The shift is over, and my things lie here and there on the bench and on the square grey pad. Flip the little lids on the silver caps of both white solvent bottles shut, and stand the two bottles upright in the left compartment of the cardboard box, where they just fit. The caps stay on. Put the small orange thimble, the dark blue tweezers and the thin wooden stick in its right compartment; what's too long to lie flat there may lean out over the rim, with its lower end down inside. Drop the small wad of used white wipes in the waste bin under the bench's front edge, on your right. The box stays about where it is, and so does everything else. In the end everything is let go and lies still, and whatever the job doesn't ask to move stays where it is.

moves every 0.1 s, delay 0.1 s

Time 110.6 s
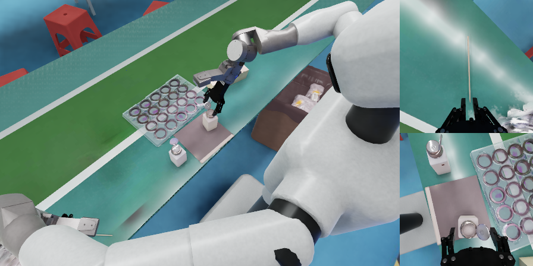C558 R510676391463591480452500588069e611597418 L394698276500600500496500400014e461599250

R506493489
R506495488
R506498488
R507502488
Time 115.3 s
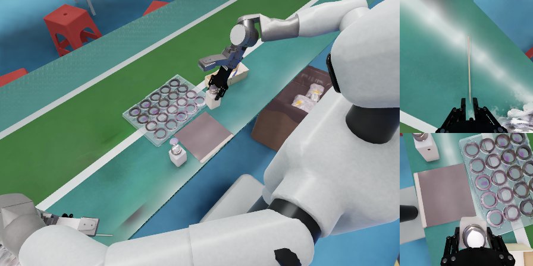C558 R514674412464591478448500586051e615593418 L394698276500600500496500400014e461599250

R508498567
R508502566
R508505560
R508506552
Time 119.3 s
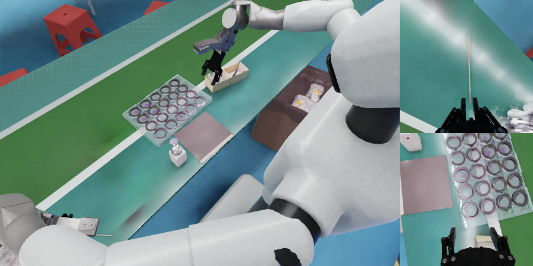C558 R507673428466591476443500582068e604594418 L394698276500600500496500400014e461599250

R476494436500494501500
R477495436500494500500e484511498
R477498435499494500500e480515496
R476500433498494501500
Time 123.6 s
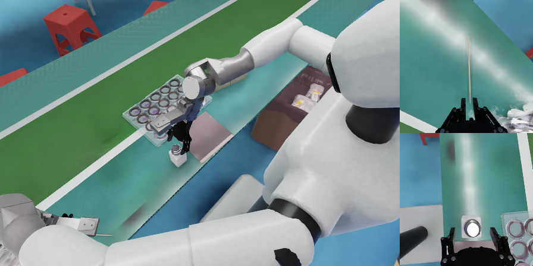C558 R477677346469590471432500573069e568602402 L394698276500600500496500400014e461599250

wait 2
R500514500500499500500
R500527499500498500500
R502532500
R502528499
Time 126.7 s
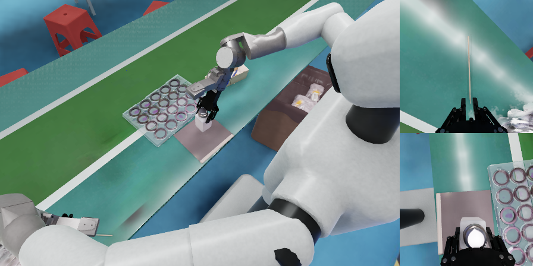C558 R505677383467591473436500577049e602597417 L394698276500600500496500400014e461599250

R541490560500505500490
R541492560501505500490
R540493560501505501490e543502495
R539494561500505501490e538506493
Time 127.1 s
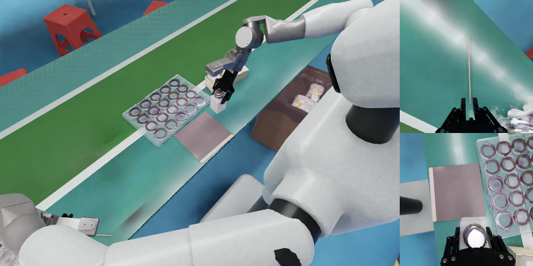C558 R521674406466591475440500580049e621594418 L394698276500600500496500400014e461599250

R538496560499505501490
R534498563500505500490
R529499566500506500490
R515499565500505500490
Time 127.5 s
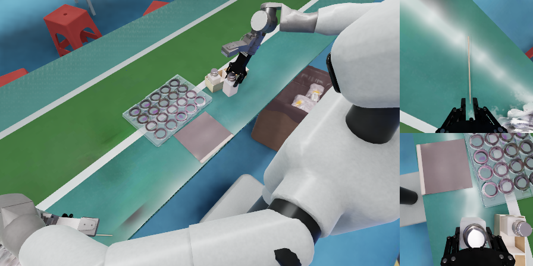C558 R535673430464590476444500583049e631595416 L394698276500600500496500400014e461599250

R504501561500503500490
R494502544
R492502530
R494501513
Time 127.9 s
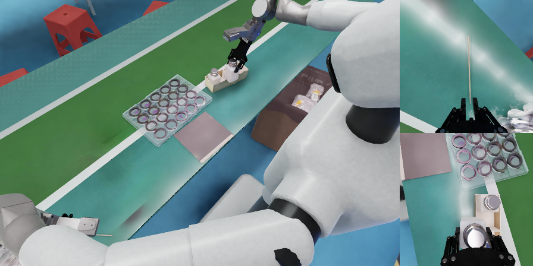C558 R537674451464590477447500585049e624596417 L394698276500600500496500400014e461599250

R497500504
R499499499
R499498499
R499498499
R499498499
R499498499
R499498500
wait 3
R492501506
R484503512
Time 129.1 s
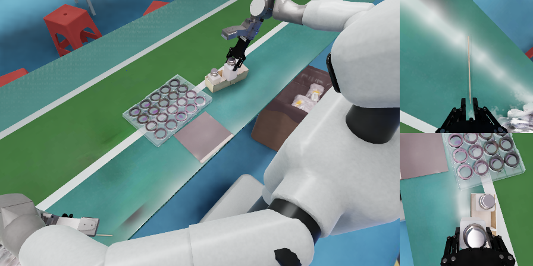C558 R535674453464590477447500585049e619596418 L394698276500600500496500400014e461599250

R480505514500501500490
R480506515
R487508510
R493510504
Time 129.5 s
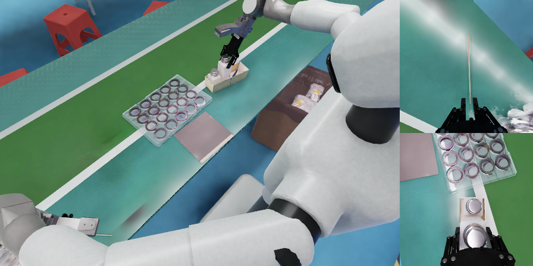C558 R528675459463590477447500585049e609598418 L394698276500600500496500400014e461599250

R498512501
R499512500
R500507499
R500503499e500496500
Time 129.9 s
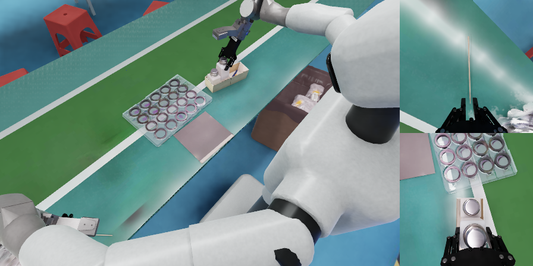C558 R527679459463590477448500585049e606600418 L394698276500600500496500400014e461599250

hold
hold
hold
hold
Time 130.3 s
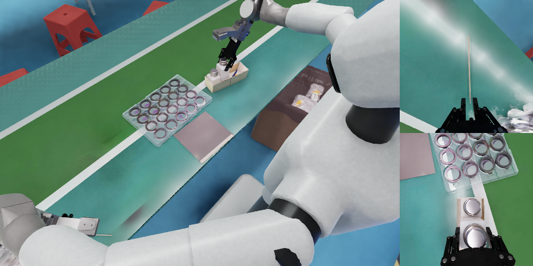C558 R527679459463590477448500585049e606599418 L394698276500600500496500400014e461599250

hold
R500511501
R500521500
R502527499
R502525498
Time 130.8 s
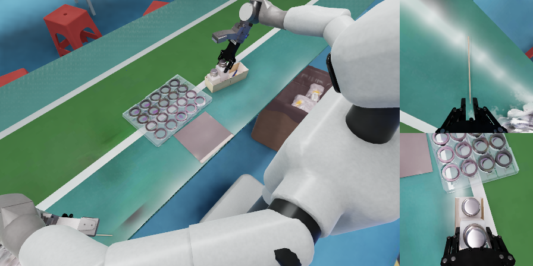C558 R527684459463590478447499585049e604601417 L394698276500600500496500400014e461599250

R501519499
R501514499
R501507500500500500514
R501504499500500500514
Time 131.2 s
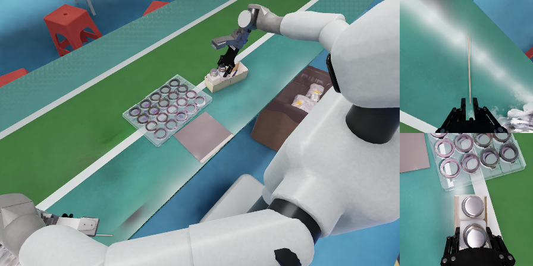C558 R527690459463590478447500585050e602604417 L394698276500600500496500400014e461599250

R501502499500500500511
R501501499
R502501500
R502501500
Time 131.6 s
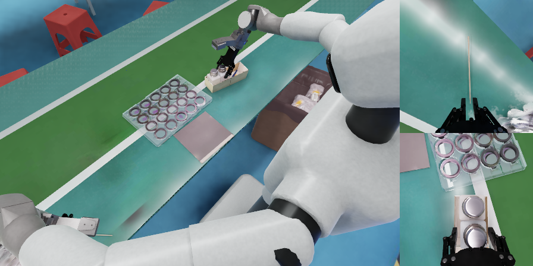C558 R527690459463590478447499585062e602604417 L394698276500600500496500400014e461599250

R502501500
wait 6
L499509499
L499518497
L500520497
L500516499
L500510500
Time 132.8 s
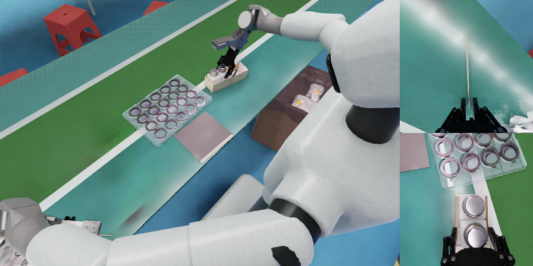C558 R527690459463590478447499585062e602604417 L394704275500600501496501400014e461602252

L500507500
L500504501
L500503501
L500502501
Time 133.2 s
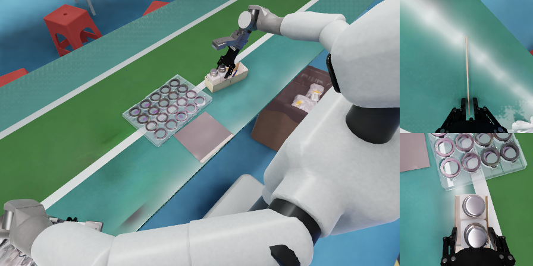C558 R527691459463590478447500585062e602604417 L394707275500600500496500400014e461605254

hold
hold
hold
L500502501500499500495
L500503501500499500495
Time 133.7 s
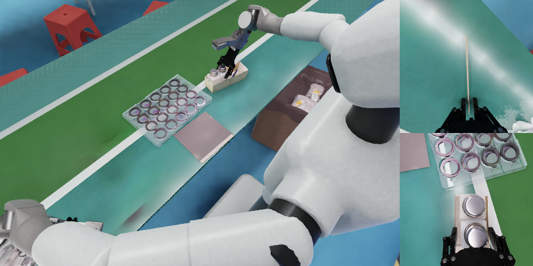C558 R527691459463590478447500585062e602604417 L394707275500600501497501400012e461605254

L500503500
hold
L501501499
L501501499
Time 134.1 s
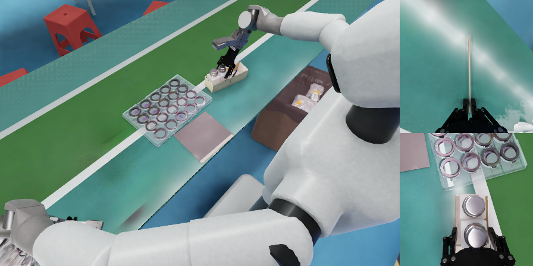C558 R527691459463590478447500585062e602604417 L393707276500600501497501400006e461605255

L501501499
L501501499
L501501499
L501501499
L501501499
L501501499
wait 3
L501502499
L501503499
L501503499499500500493
L501502499499500500493
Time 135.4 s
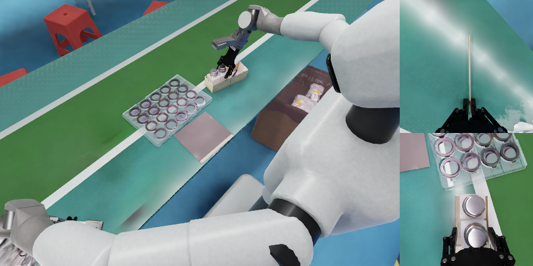C558 R527691459463590478447500585062e602604417 L393708276500600501498501400004e461605255

L501501499
hold
hold
L501493499
L501485499
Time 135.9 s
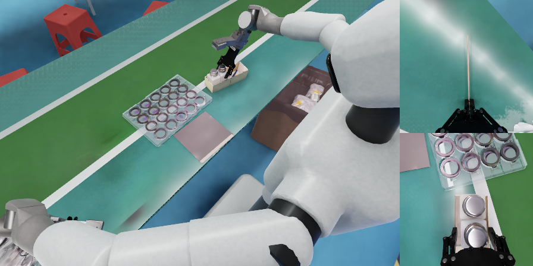C558 R527691459463590478447500585062e602604417 L394708275500600500497500400001e461605254

L499486501
L498493502
L498498501
L498498500
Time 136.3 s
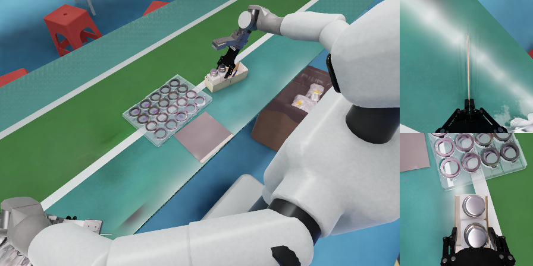C558 R527691459463590478447500585062e602604417 L394704275500600500497500400001e461603252

L499498500
hold
L498498500
L498498500
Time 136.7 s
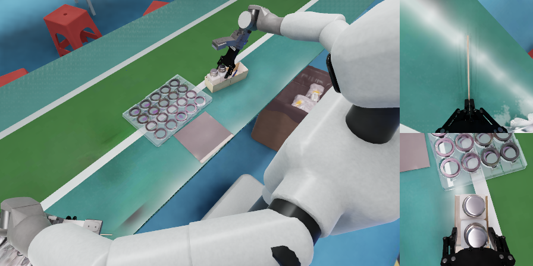C558 R527691459463590478447500585062e602604417 L394704275500600500497500400001e461603252

L498498500
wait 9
R500484500 L506489506504497494500
R500467500 L512478512507493489500
R495455495499501504500 L521471524510489486500
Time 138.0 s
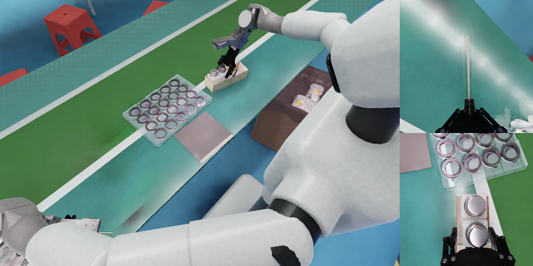C558 R528687459464590477448501585062e604603417 L396701277506600504501504400001e461602253

R491455487498501507500 L533469535511488483500
R483464465494502515500 L541473541511490483500
R476472447491504522500 L544478544510490484500
R477480436489504524462 L546481545510490483500
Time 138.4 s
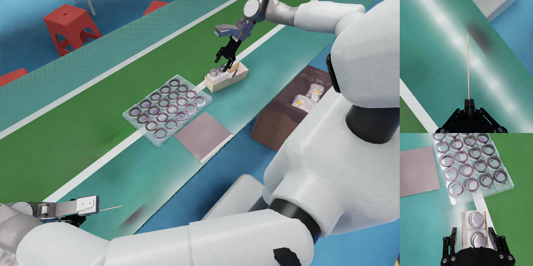C558 R522672449449582474451497587062e616598418 L409690292526594522520517404001e461599251

R478484433488504523462 L546483545511489483500
R478486432488503524473 L546484545512488482500
R478487432488503524491e527521490 L548484546513487480500
R478490432487504523500e518524490 L548485546513487479500
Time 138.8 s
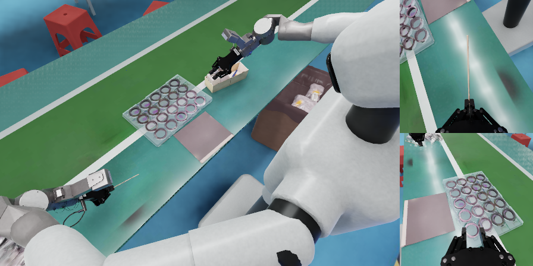C558 R511664424423554467458495591025e632603415 L427683312542580543542525413001e462597245

R478492430487504523500 L549487545514487478500
R478494429487503523500 L549487545514486478500
R478494429487502522500 L549489544513486478500
R480496434490501515500 L550488544513486478500
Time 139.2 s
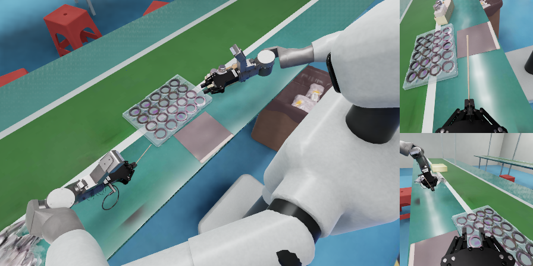C558 R501658398407518467466496594024e635612412 L445676332551554567566526430001e464600240

R481495438493501510500 L550488544514486478500
R485493455495500507500e488524494 L550488544514487477500e504522496
R490496466496499505500e492521494 L551488544514487477500e504526501
R495498487498501502500 L551487545511490482500
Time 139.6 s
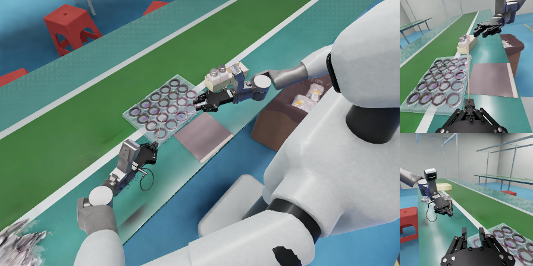C558 R494655377406502467467499594024e629621411 L463671351545523586586515451001e465605239

R499499493 L553487544508494486500
L547486542506495490500
L543488537505496491500
L531491526504497493500e502516512
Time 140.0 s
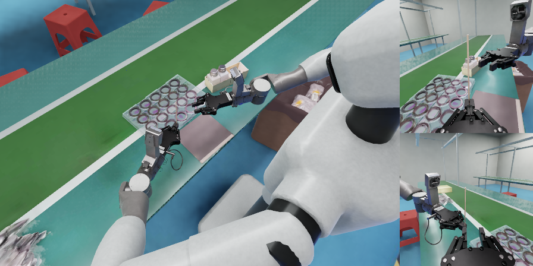C558 R494655375405500467467500595024e628623410 L480666368537505593593504462001e465612244

L522493518503499495500e502514507
L510497508501499497500
L505498503
hold
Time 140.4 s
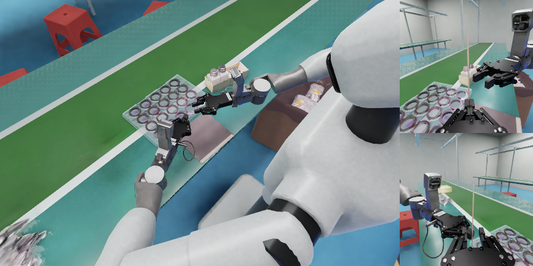C558 R494655375405500467467500595024e628623410 L488664375536500593593500464001e465616247

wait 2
R488500497
R477500494
R475498492
R478497494
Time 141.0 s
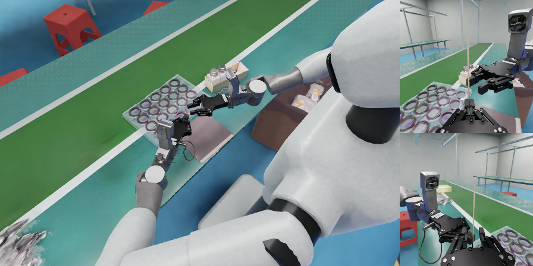C558 R488656373405501468468500595024e624625410 L488663375536500593593500464001e465616247

R487498497500500501492
R494498499500500501492
R498499500500500500478
R499499500500500500482
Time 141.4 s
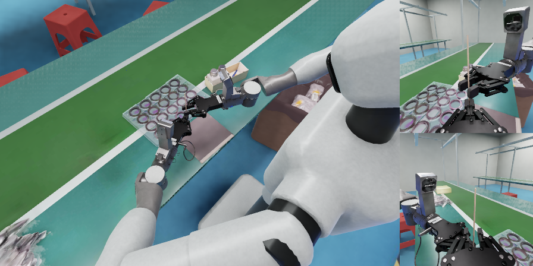C558 R484655372405500468468500595013e620627410 L488663375536500593593500464001e465616247

R499498500500500500492
R499498500
R499498500
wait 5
L500501500500500500528
L500501500500500500528
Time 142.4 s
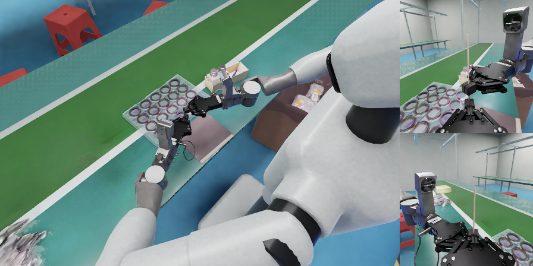C558 R484655372405501468468500595001e620627410 L488663375536500593593500464004e465616247

L500501500500500500520
hold
hold
hold
